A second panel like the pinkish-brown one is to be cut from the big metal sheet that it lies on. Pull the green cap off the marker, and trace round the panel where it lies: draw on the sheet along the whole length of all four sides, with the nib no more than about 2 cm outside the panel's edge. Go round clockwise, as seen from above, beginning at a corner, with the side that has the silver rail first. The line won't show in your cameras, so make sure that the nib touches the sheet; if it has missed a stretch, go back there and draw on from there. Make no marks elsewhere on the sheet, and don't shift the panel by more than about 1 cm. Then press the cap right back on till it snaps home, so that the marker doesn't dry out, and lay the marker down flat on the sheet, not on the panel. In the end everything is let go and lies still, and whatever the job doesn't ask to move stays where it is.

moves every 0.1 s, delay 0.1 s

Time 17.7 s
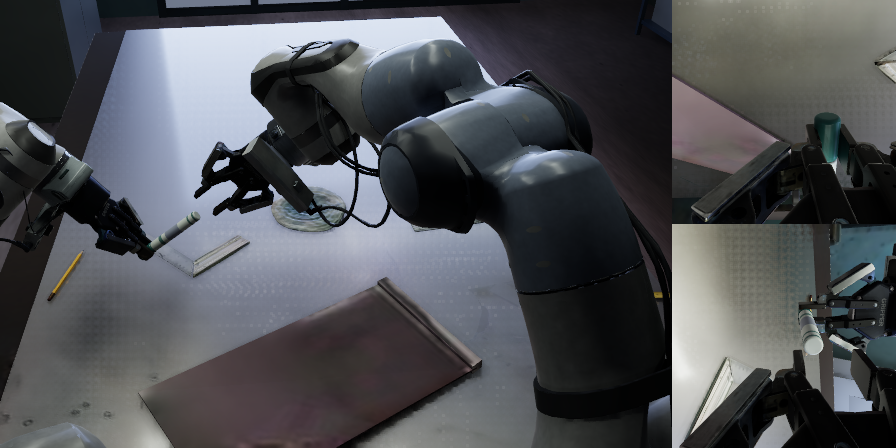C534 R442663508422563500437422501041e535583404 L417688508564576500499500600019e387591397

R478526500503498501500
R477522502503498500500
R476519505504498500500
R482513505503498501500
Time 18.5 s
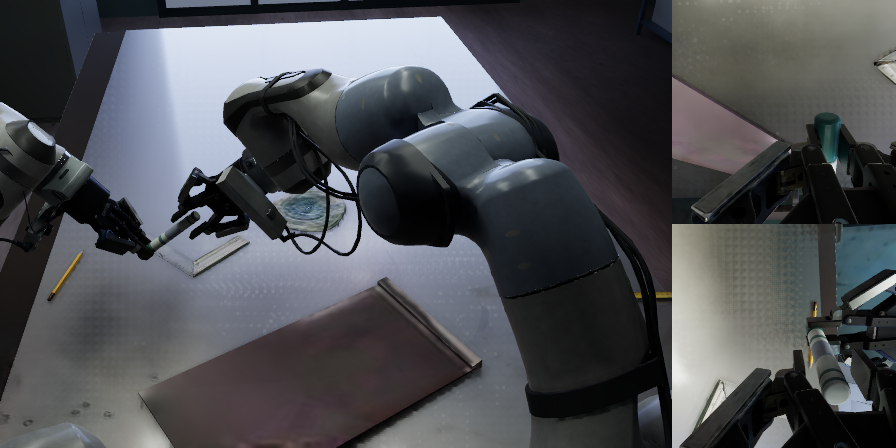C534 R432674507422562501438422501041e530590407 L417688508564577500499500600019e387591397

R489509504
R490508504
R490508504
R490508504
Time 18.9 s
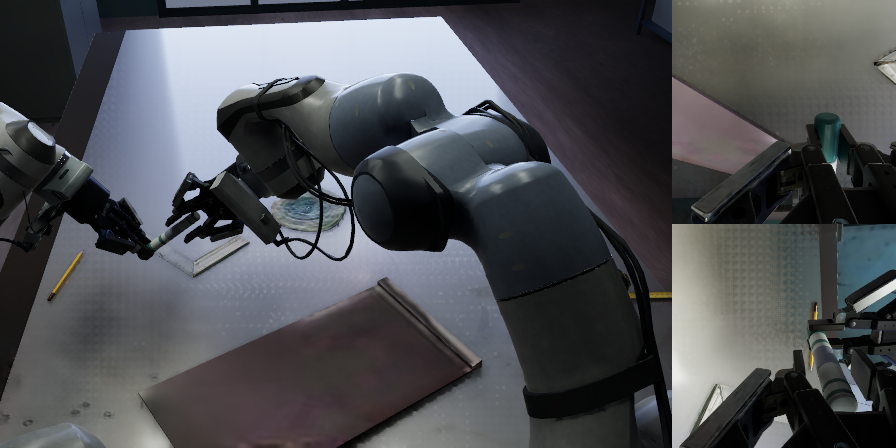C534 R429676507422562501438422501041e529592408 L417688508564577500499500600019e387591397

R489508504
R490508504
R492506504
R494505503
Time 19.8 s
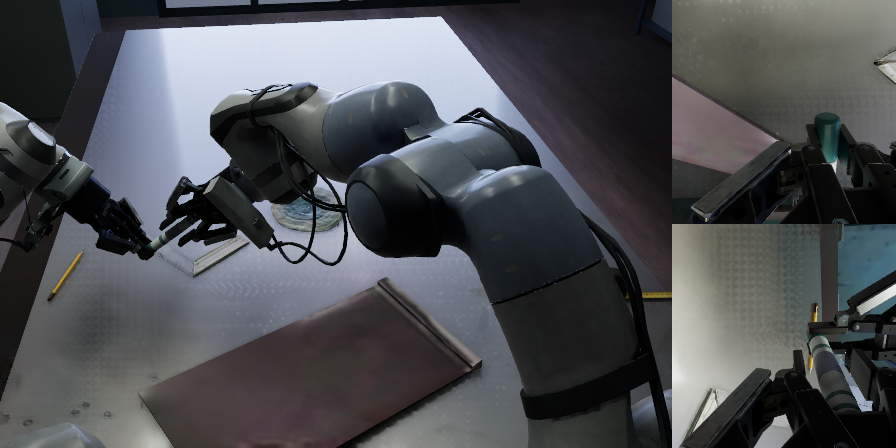C534 R426678507421562501438421500041e528594409 L417688508564577500499500600019e387591397

R498503501
R499502501
hold
hold
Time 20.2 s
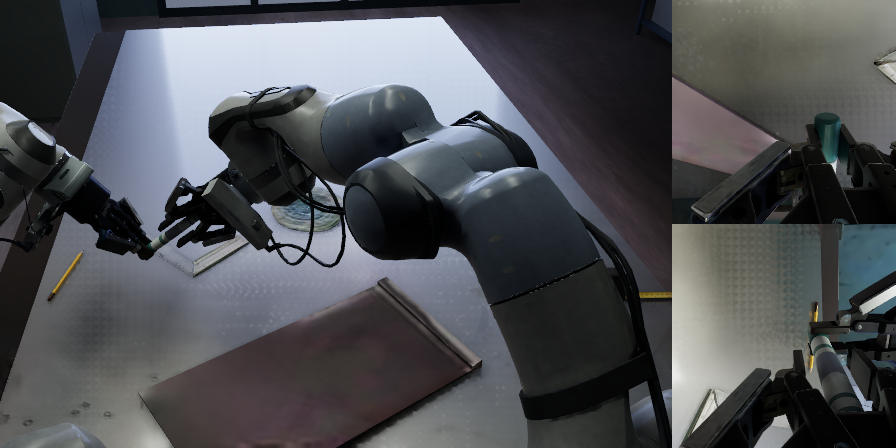C534 R425679508421562501438421500041e527595409 L417688508564577500499500600019e387591397

hold
hold
hold
hold
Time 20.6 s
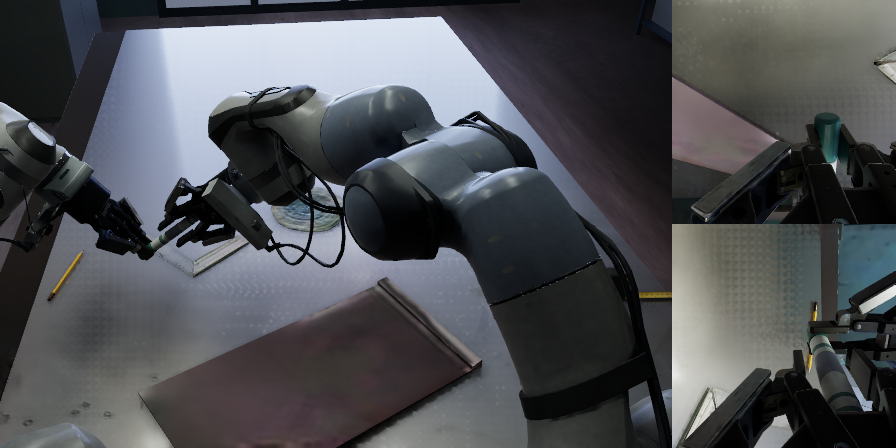C534 R425678508421562501438421499041e527596409 L417688508564577500499500600019e387591397

hold
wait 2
R501500499499500500460
R501500499499500500460
R501500499499500500460
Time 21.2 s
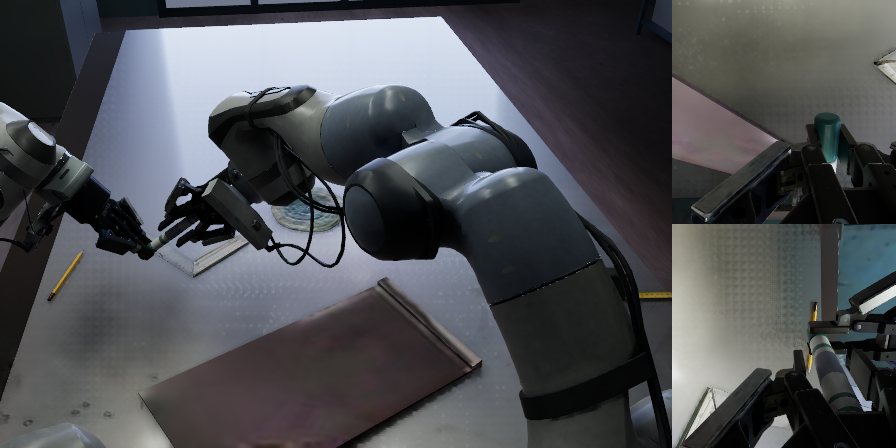C534 R425678508421562501438421499033e527596409 L417688508564576500499500600019e387591397

R501500499499500500475
R501500499499500500480
R501500499499500500480
R501500499499500500480
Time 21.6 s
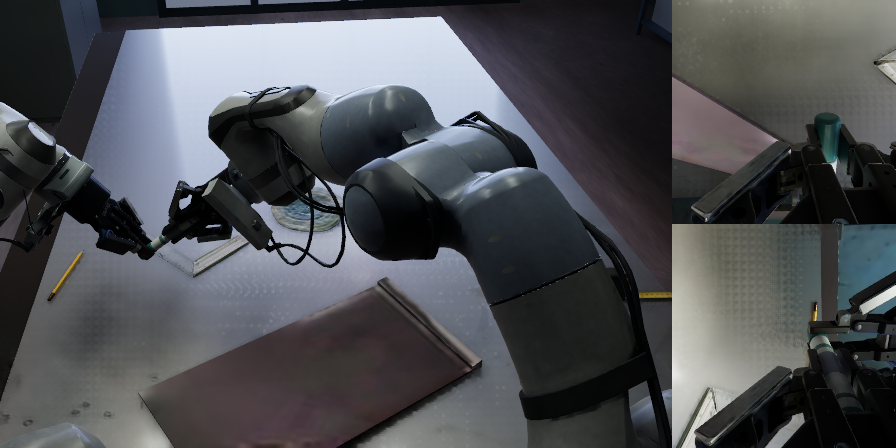C534 R426678508421562501438421499020e527596409 L417688508565576500499500600019e387591397

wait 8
R504497499
R507494499
R512490499
R517486499
R521482498 L498501500
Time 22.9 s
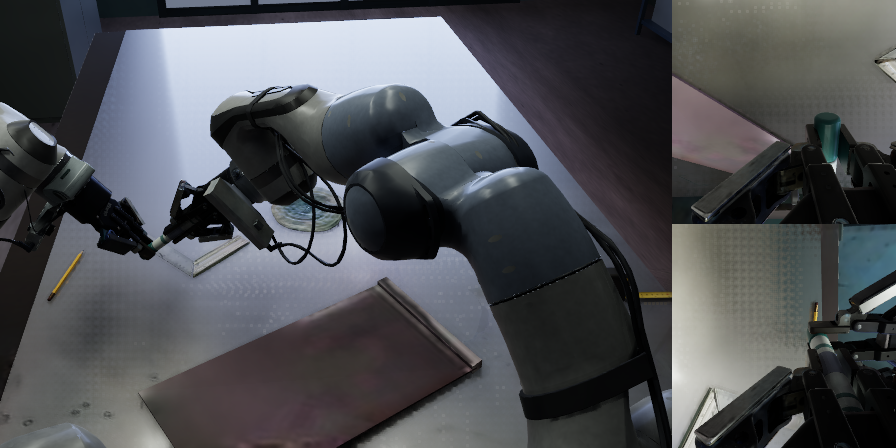C534 R426678508421562501438421499020e527595409 L418687508565576500499500600019e388591397

R524479497 L496501500
R529474497 L494502499
R534470496 L491504499
R544466496501500499490 L487506498
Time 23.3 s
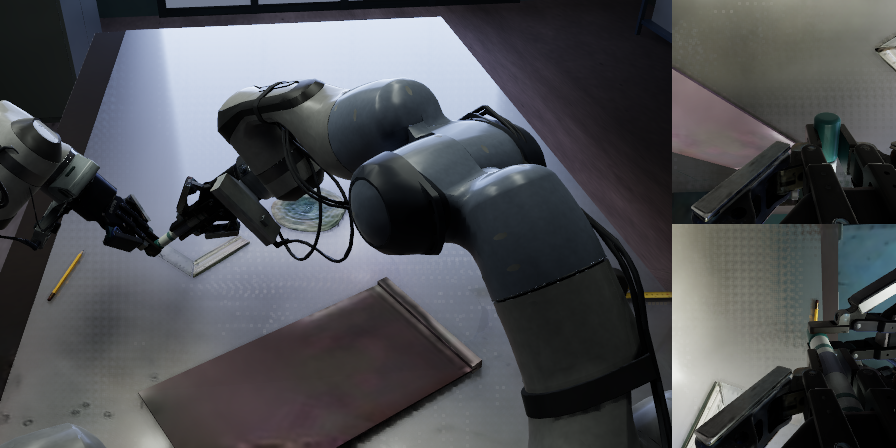C534 R430676509421562501438421500020e529593408 L421686509566575501499500600019e388591397

R552464496500501498490 L484508498
R547472495 L491505496
R545487494498505493490 L499502497
R544502495496509489490 L505500498
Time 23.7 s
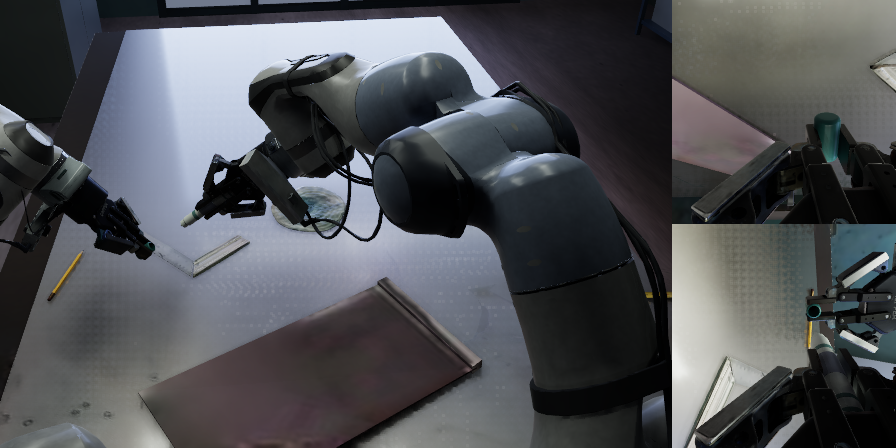C534 R442667511421561502439421503020e535586406 L416688508564577502497500600019e388591397

R536509495496509488490 L506499498
R539512498495511486490 L506499499
R541512500495512485490 L504499499
R538511501496511486490
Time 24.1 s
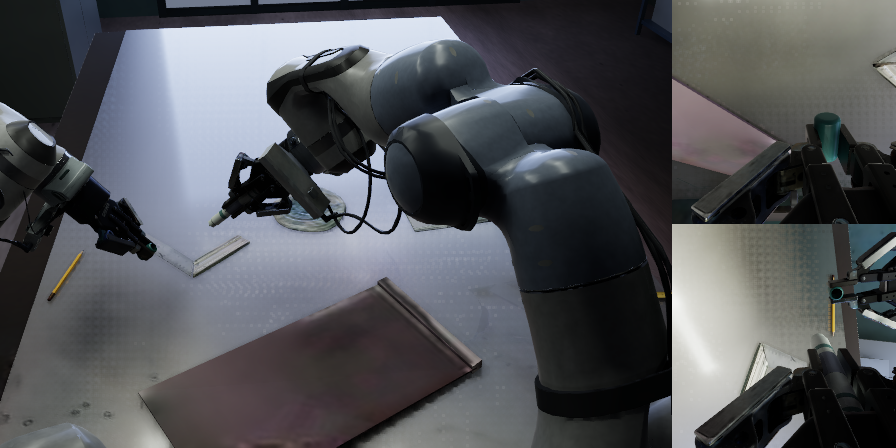C534 R454669513426567506434426514020e537581404 L417688508564577501499500600019e388591397

R540510502496512485490
R542510503495513485490
R538509502496512486490
R540509503496512485490
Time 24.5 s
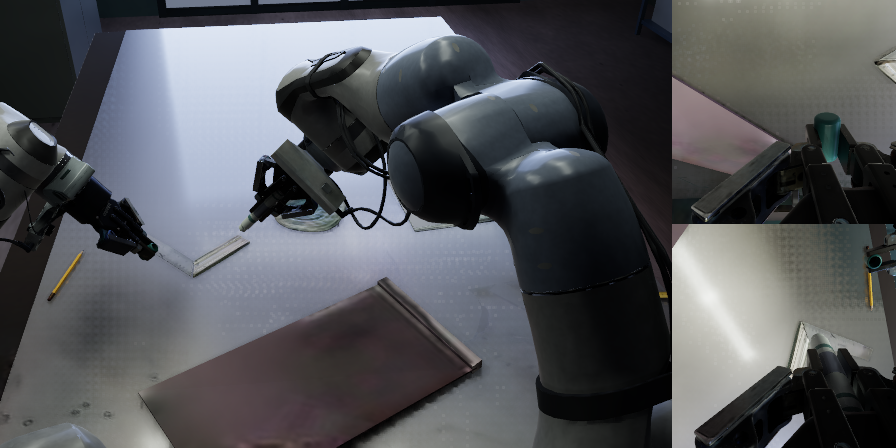C534 R466672515435576510429436528020e538580403 L417688508564577500499500600019e388591397

R542509503495513485490
R538508503496512486490
R539508504496512486490
R541508504496512485490
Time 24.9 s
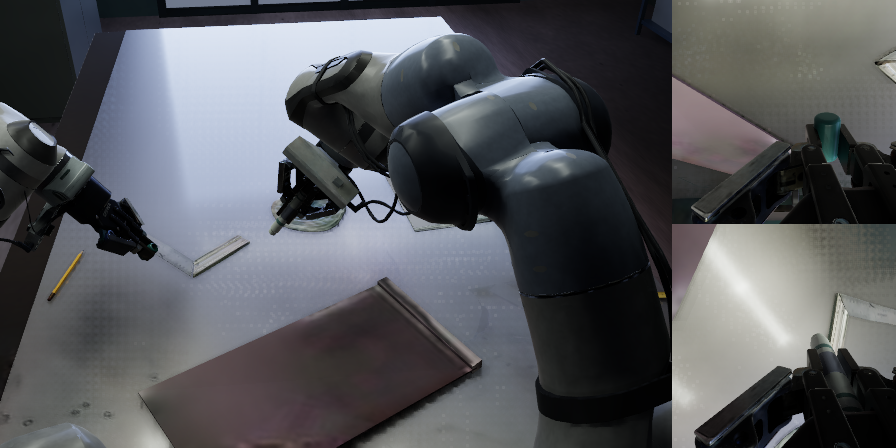C534 R478676518446583512427446542020e538579402 L417688508564577500499500600019e388591397

R537507504496511486490
R538508505496512486490
R540510505495512485490
R536510504495510486490
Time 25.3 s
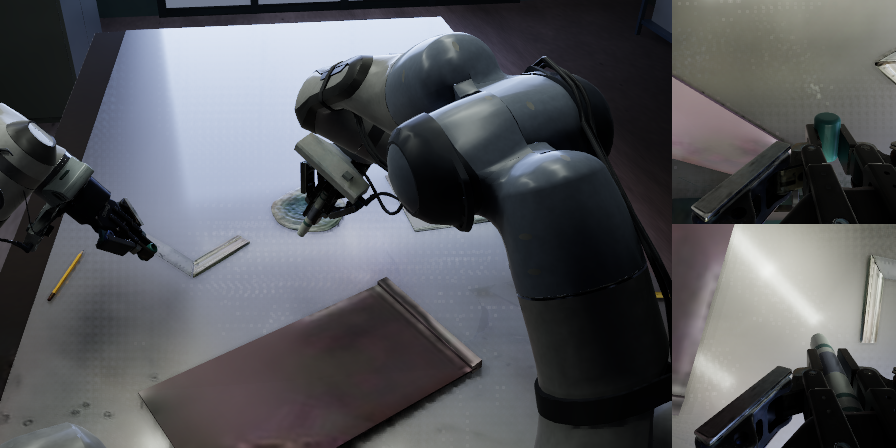C534 R490678521457589514428457555020e538579402 L417688508564577500499500600019e388591397

R538512506495511486490
R540513509494512485490
R535512510495510486490
R536512513495510485490
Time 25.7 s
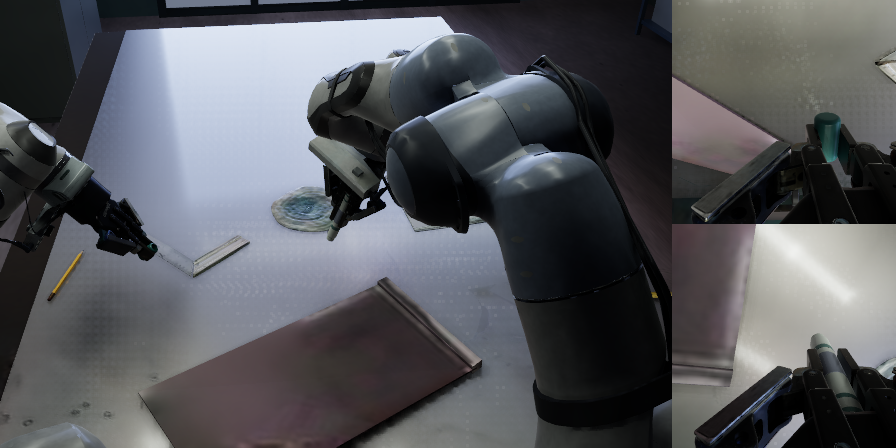C534 R503681522469594512433469567020e538579402 L417688508564576500499500600019e388591397

R538513515495511484490
R534511515496510485490
R534513515495511485490
R532513515495511484490
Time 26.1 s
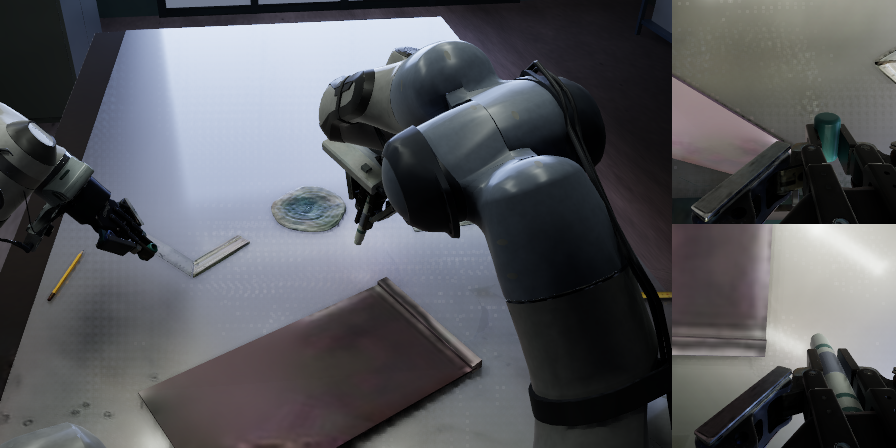C534 R514684524480598509439481577020e537583405 L417688508564576500499500600019e387591397

R529512514495510485490
R521515513498506488490
R513517512499502491490
R508518510500500492490
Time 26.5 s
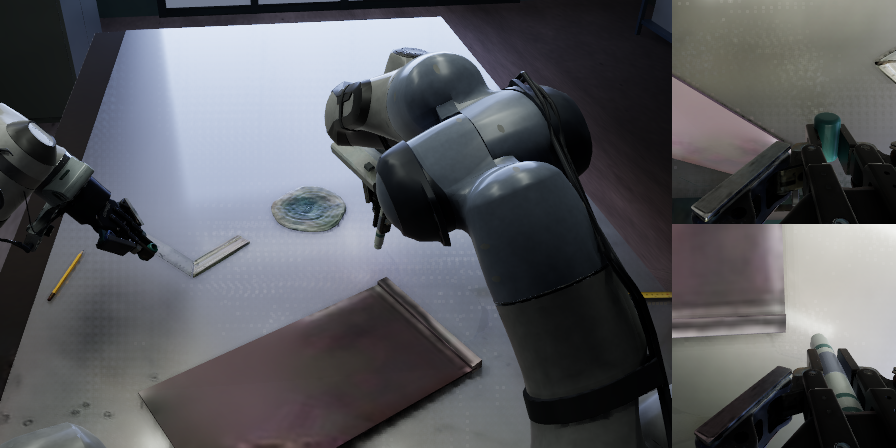C534 R522688526489599505447490584020e536587408 L417688508564576500499500600019e387591397

R506515509501499493490
R506512509501499494490
R507510509502498495490
R507509510502498495490
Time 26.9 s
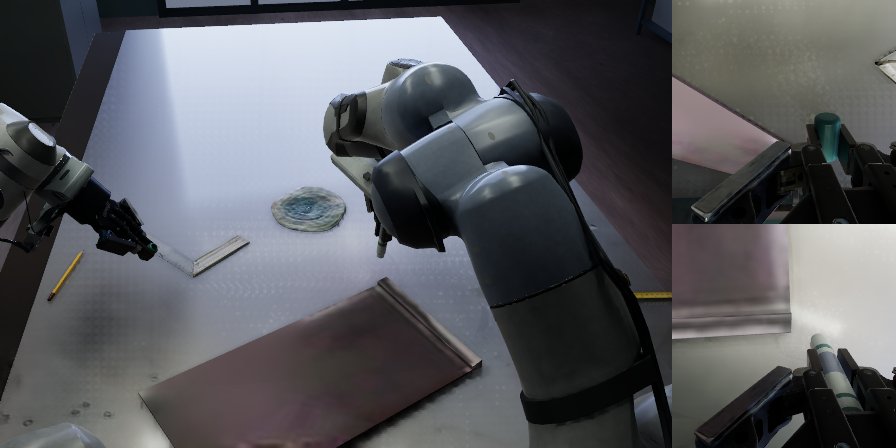C534 R523693526492600504448493585020e535590410 L417688508564576500499500600019e387591397

R507509511502498495490
R506509511503498495490
R505507511503498496490
R503504511503498496490
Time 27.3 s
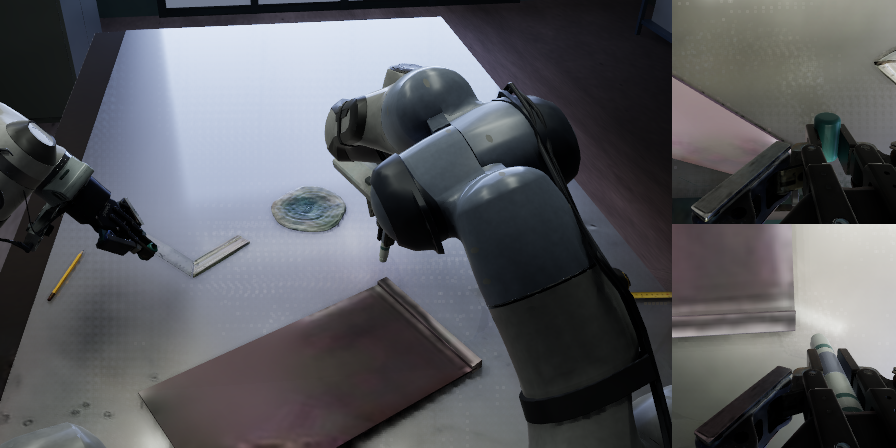C534 R524695526493600503448493585020e535591410 L417688508564576501499500600019e387591397

R503502510503498496490
R502501510503498496490
R502500510503498496490
R502501510503498496490
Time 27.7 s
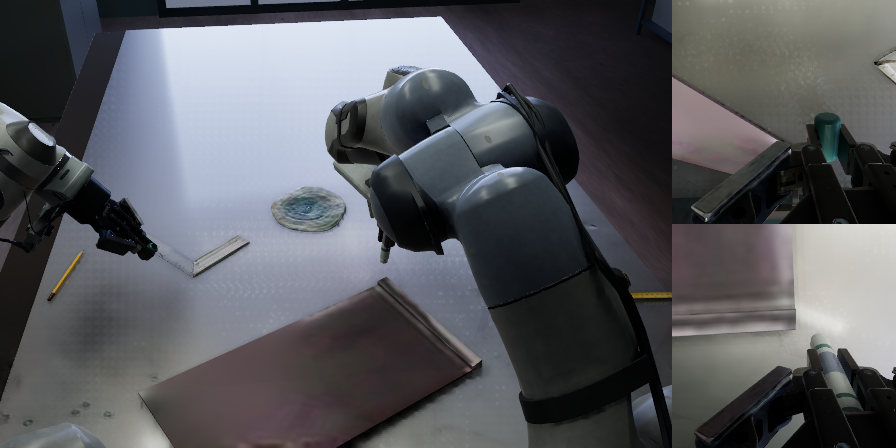C534 R524696527493600504448493585020e535592411 L417688508565576501499500600019e387591397

R501501508502498497490
R500502505
R499502503
hold
